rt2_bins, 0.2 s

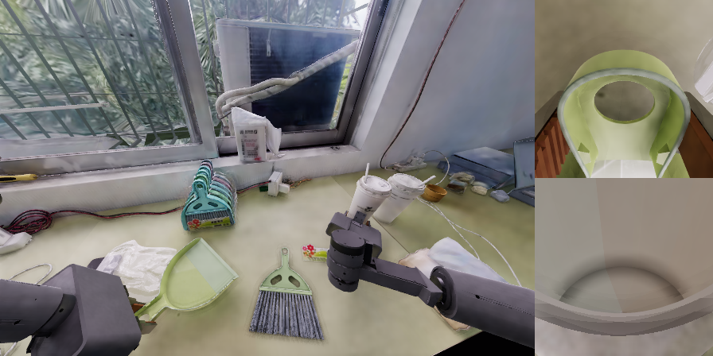R 708 -327 22, 75 -58 -30, -61 -79 0, 65. L 436 239 64, 16 -15 -98, 64 77 -1, 37. Base. Camera 358 2 458, 81 -1 -59, -1 -100 1

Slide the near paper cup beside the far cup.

0 128 128 128 128 128 128 0 128 128 128 128 128 128 255 128 128 128
